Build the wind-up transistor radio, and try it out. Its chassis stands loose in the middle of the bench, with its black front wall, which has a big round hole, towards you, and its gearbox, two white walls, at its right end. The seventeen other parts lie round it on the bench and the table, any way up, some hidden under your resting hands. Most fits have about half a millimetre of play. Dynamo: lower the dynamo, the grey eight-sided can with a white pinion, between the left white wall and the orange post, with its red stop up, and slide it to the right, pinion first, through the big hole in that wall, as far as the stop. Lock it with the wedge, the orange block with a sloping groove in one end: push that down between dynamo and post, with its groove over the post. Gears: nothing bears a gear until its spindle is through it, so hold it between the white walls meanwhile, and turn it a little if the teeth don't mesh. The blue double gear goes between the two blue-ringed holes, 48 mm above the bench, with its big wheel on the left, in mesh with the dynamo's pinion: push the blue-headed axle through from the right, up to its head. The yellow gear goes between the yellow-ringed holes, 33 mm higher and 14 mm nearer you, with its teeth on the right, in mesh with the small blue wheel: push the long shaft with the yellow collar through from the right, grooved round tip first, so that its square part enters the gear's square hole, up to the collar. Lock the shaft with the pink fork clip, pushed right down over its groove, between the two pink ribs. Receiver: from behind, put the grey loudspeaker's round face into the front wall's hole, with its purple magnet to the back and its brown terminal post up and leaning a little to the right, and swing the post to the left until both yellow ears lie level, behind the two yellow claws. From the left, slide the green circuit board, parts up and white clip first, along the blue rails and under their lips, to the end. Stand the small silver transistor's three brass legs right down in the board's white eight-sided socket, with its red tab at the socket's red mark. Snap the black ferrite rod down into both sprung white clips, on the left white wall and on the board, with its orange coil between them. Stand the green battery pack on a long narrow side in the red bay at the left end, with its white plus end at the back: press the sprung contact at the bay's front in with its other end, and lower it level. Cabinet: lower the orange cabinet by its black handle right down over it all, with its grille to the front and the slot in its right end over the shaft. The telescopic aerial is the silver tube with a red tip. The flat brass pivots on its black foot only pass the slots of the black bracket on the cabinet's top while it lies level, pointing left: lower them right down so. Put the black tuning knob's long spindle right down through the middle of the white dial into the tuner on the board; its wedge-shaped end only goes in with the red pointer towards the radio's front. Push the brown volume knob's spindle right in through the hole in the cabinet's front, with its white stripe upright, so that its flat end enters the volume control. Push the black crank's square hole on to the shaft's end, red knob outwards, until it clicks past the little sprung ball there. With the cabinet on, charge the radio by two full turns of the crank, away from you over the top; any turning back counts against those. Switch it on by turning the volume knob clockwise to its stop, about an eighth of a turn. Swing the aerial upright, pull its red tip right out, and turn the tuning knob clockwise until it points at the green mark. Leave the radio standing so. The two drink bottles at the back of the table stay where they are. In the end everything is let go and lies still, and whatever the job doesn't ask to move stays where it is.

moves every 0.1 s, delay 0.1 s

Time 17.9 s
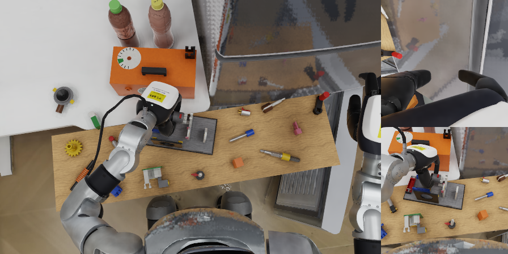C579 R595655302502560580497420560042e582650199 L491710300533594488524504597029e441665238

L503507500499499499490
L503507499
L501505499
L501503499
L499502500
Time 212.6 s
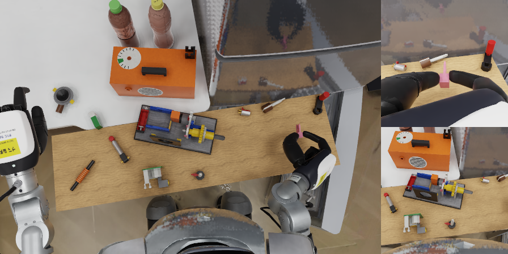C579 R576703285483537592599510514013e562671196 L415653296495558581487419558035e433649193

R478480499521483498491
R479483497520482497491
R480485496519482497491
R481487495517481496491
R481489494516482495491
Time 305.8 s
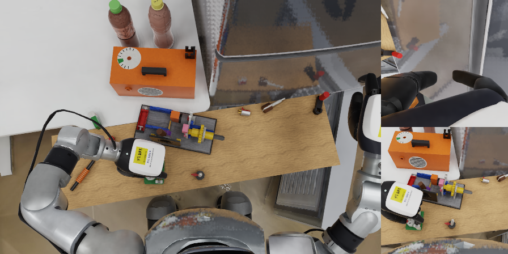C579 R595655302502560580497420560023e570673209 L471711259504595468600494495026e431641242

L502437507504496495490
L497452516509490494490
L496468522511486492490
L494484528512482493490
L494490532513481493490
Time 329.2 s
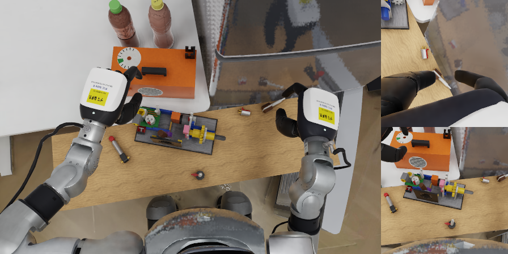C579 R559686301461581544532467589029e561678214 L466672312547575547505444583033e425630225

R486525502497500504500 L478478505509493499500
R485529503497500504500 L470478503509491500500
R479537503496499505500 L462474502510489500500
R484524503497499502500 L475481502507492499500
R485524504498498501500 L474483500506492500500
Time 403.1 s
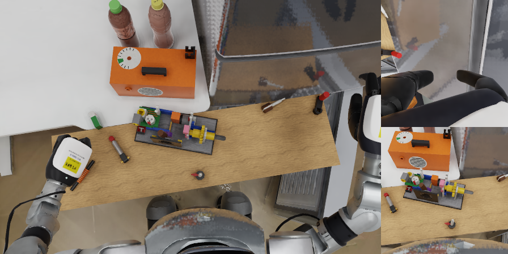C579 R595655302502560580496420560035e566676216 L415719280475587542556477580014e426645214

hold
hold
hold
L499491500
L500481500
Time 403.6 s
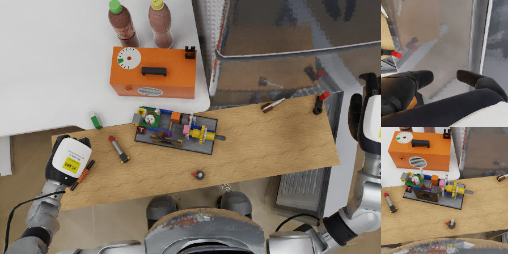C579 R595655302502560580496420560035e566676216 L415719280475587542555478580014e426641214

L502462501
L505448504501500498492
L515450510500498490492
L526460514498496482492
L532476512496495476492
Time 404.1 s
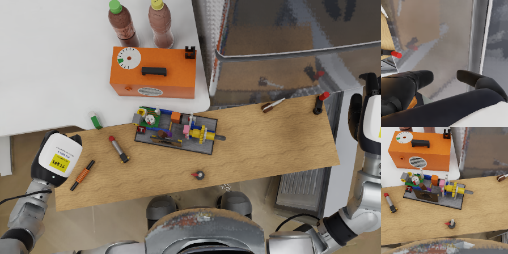C579 R595655302502560580496420560035e566676216 L417701280480590539553476582014e426626216

L531485509495495476492
L530491509495495476492
L529492510494496477492
L528492510494496478492
L526491510494496478492
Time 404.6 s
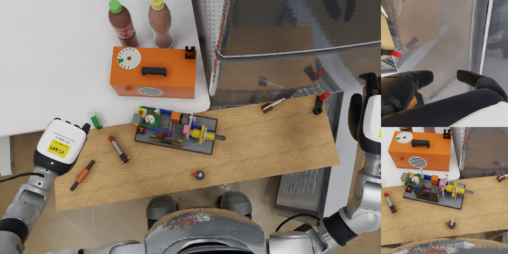C579 R595655302502560580496420560035e566676216 L430697284510595530537468587014e427622218

L526491510495495478492
L527491511495495477492
L527490512495495478492
L527489513495496478492
L526488513496496478492
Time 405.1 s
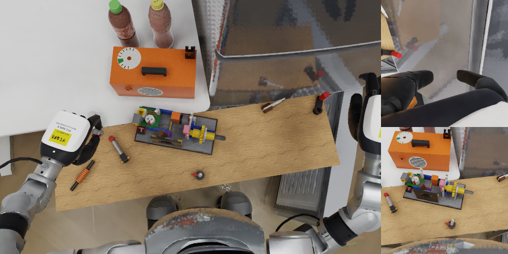C579 R595655302502560580496420560035e566676216 L441695287538589524519467593014e426626218

L526488512496495477492
L526488512496495477492
L527487513496495478492
L527486514496496478492
L527485514496496478492
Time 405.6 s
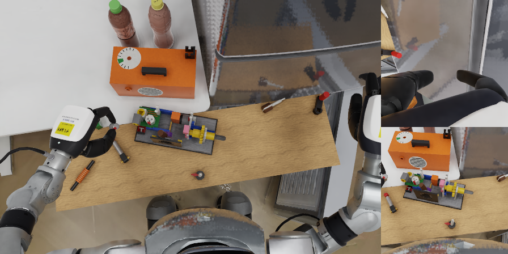C579 R595655302502560580496420560035e566676216 L452693291563575521500472596014e425633217

L529485513497496477492
L528485513497496477492
L528488513496496477492
L529491512496496477492
L527498511496496478492
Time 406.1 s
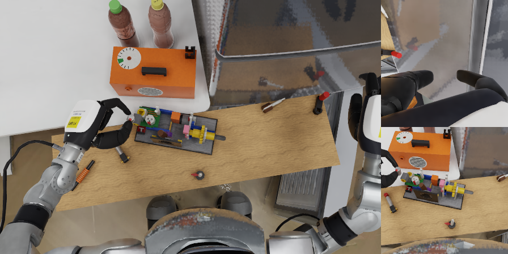C579 R595655302502560580496420560036e566676216 L463690296583551523485481597014e425641218

L524501510497496480492
L517500507498498486492e504516507
L509503505500499493492e504511506
L506505503501500496492
L507504503502501497492
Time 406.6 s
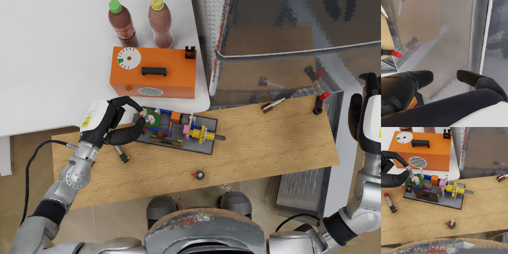C579 R595655302502560580496420560036e566676216 L469694298590536526476490597014e427649220

L506502503503502498492
L506501502503502499492
L506501501503502499492
L507500501503503500492
L507500502503503499492
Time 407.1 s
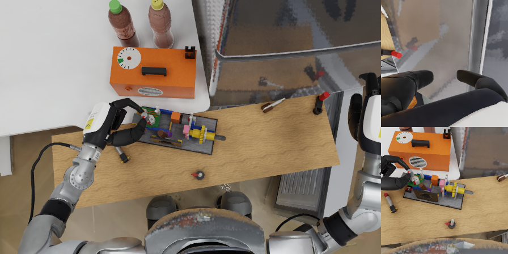C579 R595655302502560580496420560036e566676216 L469699298590536526476490597014e428653221

L506498502503502499492
L506496502503502499492
L506493502503502499492
L507492502503502499492
L507492502503502499492
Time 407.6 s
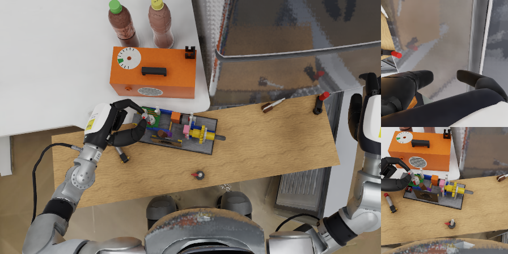C579 R595655302502560580496420560036e566676216 L469700299590536526476490597014e429655221

L507492502503502499492
L505493501502502499492
L504494501
L503495501
L501497501
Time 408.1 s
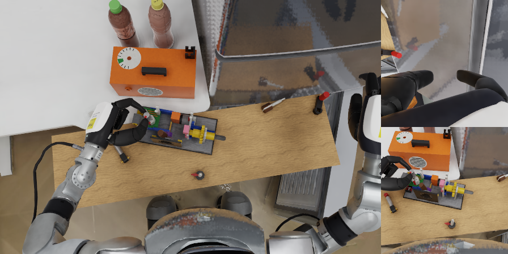C579 R595655302502560580496420560036e566676216 L470698299590534525478488597014e429655221

hold
hold
hold
L499502500501494500492
L499503500501487499492
L499505500502482499492
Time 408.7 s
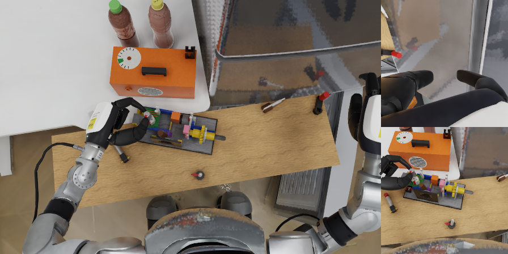C579 R595655302502560580496420560036e566676216 L470698299589532531471488595014e429655220

L500505500501482500492
L500507500501488501492
L501509499500495501492
L502510498
L501512496
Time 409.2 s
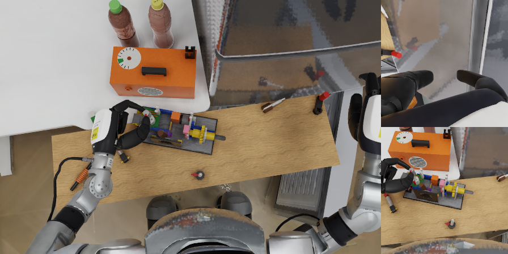C579 R595655302502560580496420560036e566676216 L469699300583531547455486588014e430657217

L502512496
L502509496
L502507497
L503505496
L503505496
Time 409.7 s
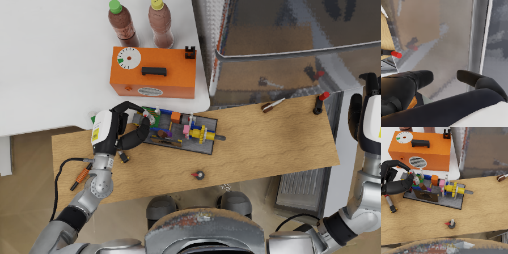C579 R595655302502560580496420560036e566676216 L469701300583531547455486588014e431658217

L503505496
L503505496
L502504497
L502503498
L501502499
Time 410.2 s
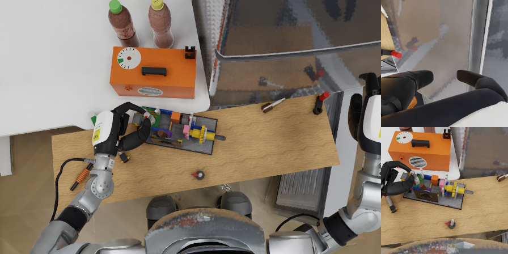C579 R595655302502560580496420560036e566676216 L470702300583532546456486589014e431658217

hold
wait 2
L499502499501499501492
L499504499501498502492
L500505499
L500505500
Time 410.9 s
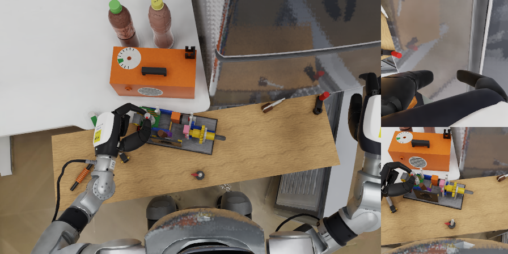C579 R595655302502560580496420560036e566676216 L470703299582533547455485588014e431659217

L500504500
L499505500
L500503500
hold
hold
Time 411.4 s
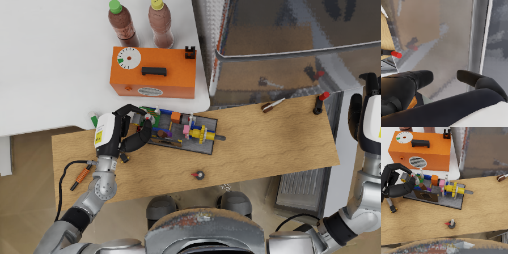C579 R595655302502560580496420560036e566676216 L470704299582533547455485588014e432660217

hold
L499501500
L499502500
L499503500
L499504500
L499505500
L499506500
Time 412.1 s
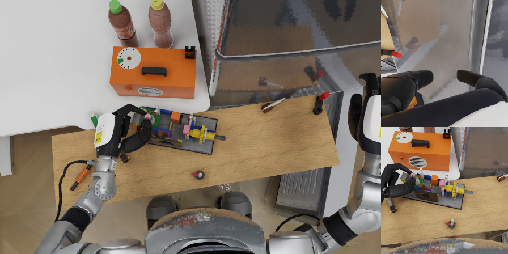C579 R595655302502560580496420560036e566676216 L470705299582532547455484588014e432660217

L499505500
L500505500
L499505500
L499505500
L499505500
L499505500
L499505500
L499505500
L499504500499501501492
L499503500
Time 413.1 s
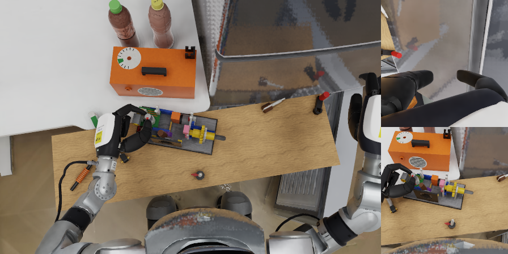C579 R595655302502560580496420560036e566676216 L470705299582531547456484588014e432661217

L499502500498502501492
L498501500498502501492
L498499500499503501492
L499497501
L499498500
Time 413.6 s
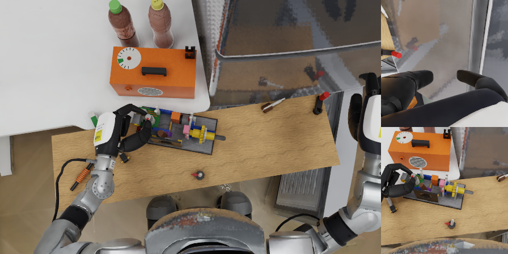C579 R595655302502560580496420560036e566676216 L470705299584534543460484590014e432660218

L499499500
L498500500
L498501500
hold
hold
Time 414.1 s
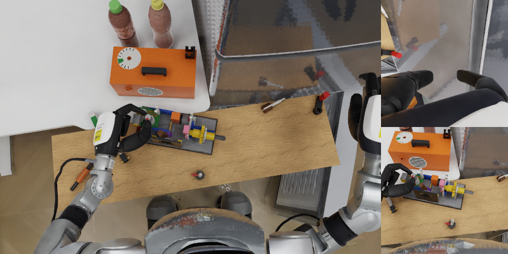C579 R595655302502560580496420560036e566676216 L470705299584533543460484590014e432660218

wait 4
L499501501
L499502500
L499503500
L499503500
L499503501
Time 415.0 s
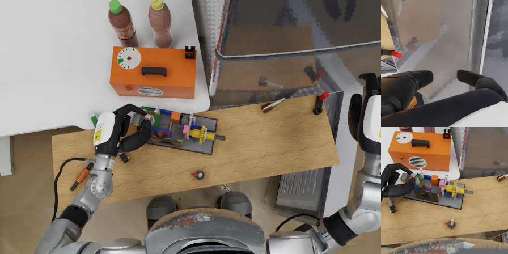C579 R595655302502560580496420560036e566676216 L470706299584533543460484590014e432661218

hold
hold
hold
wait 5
L499500501500500500521
L498500502500500500521
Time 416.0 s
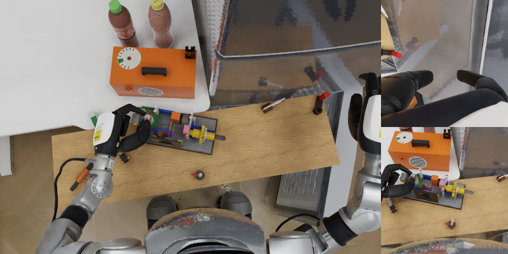C579 R595655302502560580496420560036e566676216 L469706299584533544459484590014e432661219

L498500502500500500514
hold
L501498500
L501497500
L501497500
L501498500
L501498500
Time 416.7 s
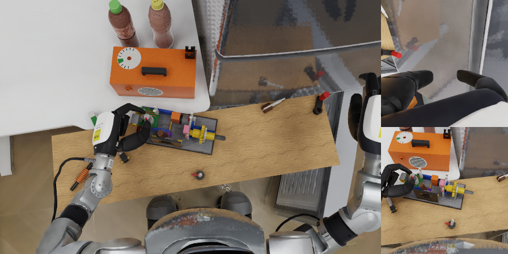C579 R595655302502560580496420560036e566676216 L469707300584534543460484590021e432661219

hold
hold
hold
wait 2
L498497500
L498495500
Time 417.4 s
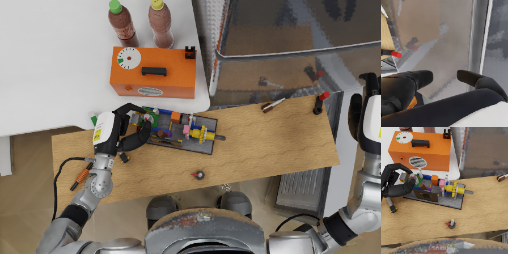C579 R595655302502560580496420560036e566676216 L469706299584533543460484590021e432661219

L498493500
L497493500
L497492500
L497491501
L497489501
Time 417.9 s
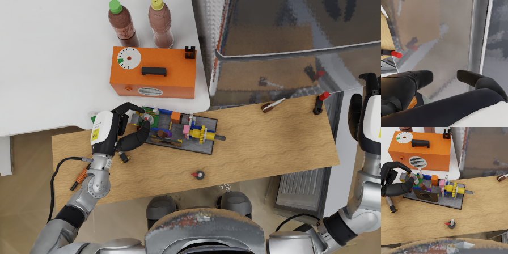C579 R595655302502560580496420560036e566676216 L469702299584534542461484591022e430658218

L496488501
L495485500
L495482500
L492474502501499503500
L488467504502500506500
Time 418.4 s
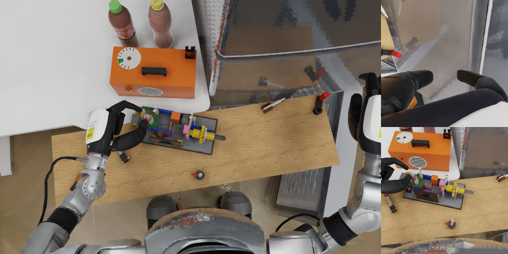C579 R595655302502560580496420560036e566676216 L467696298584535542461484591022e428652217

L485477510505503511489
L484492514507504514489
L483508516508506518488
L481514515508507521493
L482516514507507521495
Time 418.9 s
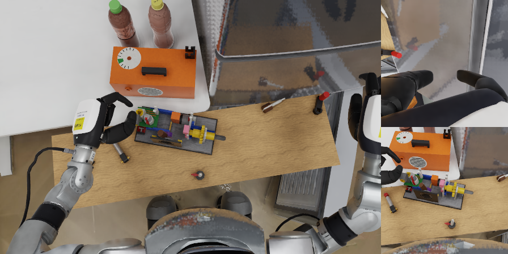C579 R595655302502560580496420560036e566676216 L461691304578548540473468591005e426648220

L481518513506506521500
L481518512506506520500
L481518513506506519500
L482518512506505519500
L482518512506505519500
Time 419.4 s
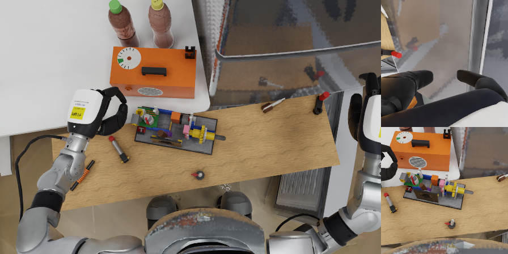C579 R595655302502560580496420560036e566676216 L456698309566565537495455589000e429652226

L487522510506504517500
L492524508505503514500
L495519505503502510500
L497514503502500506500
L500511502501499503500
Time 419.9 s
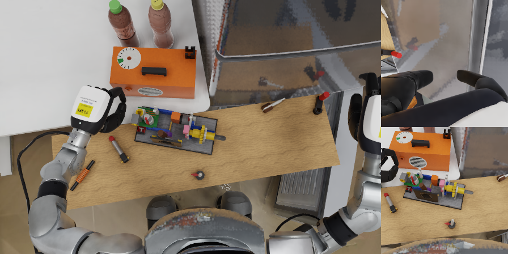C579 R595655302502560580496420560036e566676216 L454707311555575537509450586000e431656231

L502510502
L500509502
L500508502
L500507502
L500507502
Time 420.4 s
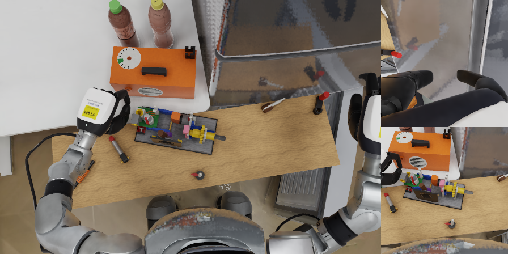C579 R595655302502560580496420560036e566676216 L457710311555575537510450586000e433658231

L500507502
L498505502
L496503502
L495501502
L496501502
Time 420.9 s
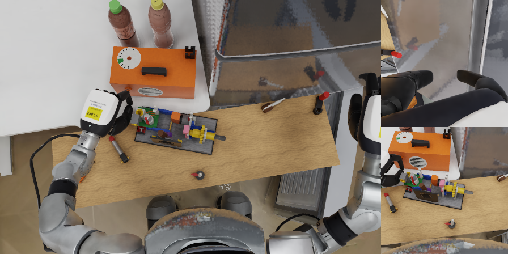C579 R595655302502560580496420560036e566676216 L457712311555575537510450586000e434659232

L497499503
L498500502
L498499502
L499499502
L499499502
L499499502
L499499501
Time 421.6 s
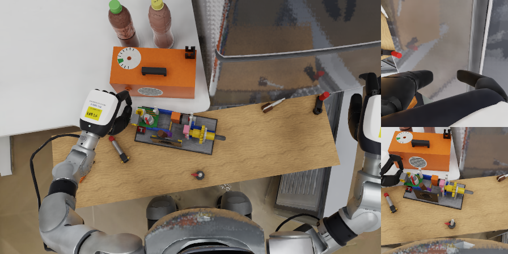C579 R595655302502560580496420560036e566676216 L456713311554575538509450586000e434659232

hold
hold
L506500499
L511500497
L514500496
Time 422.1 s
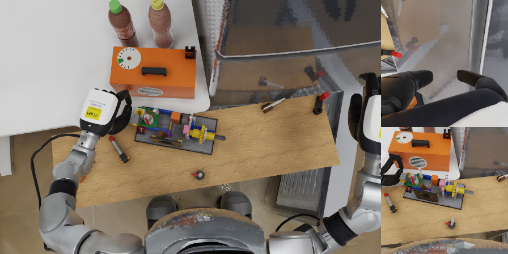C579 R595655302502560580496420560036e566676216 L458712311554575538509450586000e434659231

L514499497
L514498498
L515499497
L511499498
L509499498
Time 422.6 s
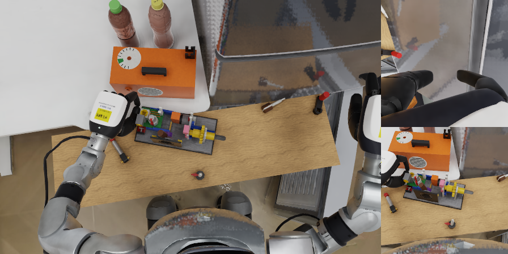C579 R595655302502560580496420560036e566676216 L464712310554575539508450586000e433660229

L510500497
L511500497
L508500498
L508500497
L510500497
